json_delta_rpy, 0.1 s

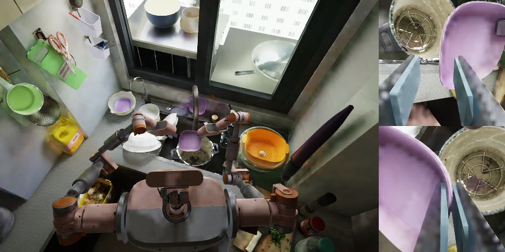R 483 -131 418, 18 47 -86, 33 -86 -40, 5. L 466 27 457, 12 -52 -84, -22 -84 49, 26. Camera -173 -20 1507, 56 -4 -83, -4 -100 2

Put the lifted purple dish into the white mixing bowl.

{"right": {"grip": 0.00}, "left": {"position": {"x": 0.6, "y": -4.5, "z": -9.8}, "rotation": {"roll": -0.2, "pitch": 0.1, "yaw": 0.0}, "grip": 0.33}}
